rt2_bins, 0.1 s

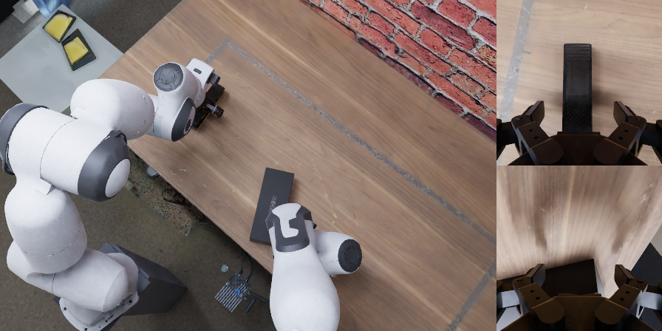R 380 -46 35, -6 40 -91, -99 -15 0, 85. L 533 387 62, 27 3 -96, 16 -99 1, 85. Camera 184 -79 1325, 22 19 -96, 65 -76 0

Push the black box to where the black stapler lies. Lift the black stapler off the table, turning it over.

0 128 128 127 129 128 128 0 128 128 128 128 128 128 0
